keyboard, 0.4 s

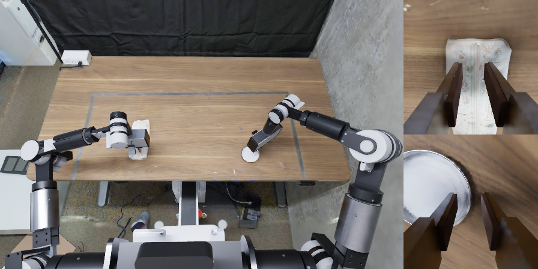R 281 1064 457, 0 100 1, 81 0 59, 22. L -273 1036 428, 0 100 0, -100 0 -4, 19. Camera 1098, 1 90 44, 100 -2 0

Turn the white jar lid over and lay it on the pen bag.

R> x2 L> d2 r10 w2
